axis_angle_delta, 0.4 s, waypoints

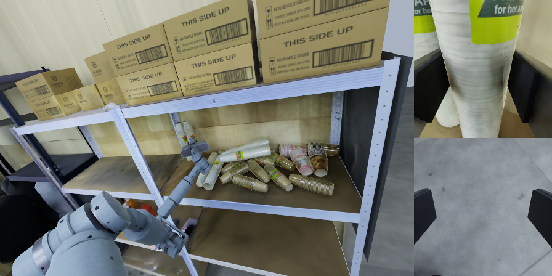R 564 -420 -286, 57 -2 -82, 0 -100 3, 88. L 603 983 125, 44 88 -20, 90 -44 1, 45. Base. Head 54 32. Camera 145 33 613, 47 78 -41, 77 -59 -24

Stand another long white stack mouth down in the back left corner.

right position: 0.0 0.0 0.0; gripper: 8.7
left position: 0.1 0.0 -0.3; rotation: 0.92 -0.20 -0.34 0.3; gripper: 6.1
base: 0.0 0.0 0.0
head: -0.1 0.0
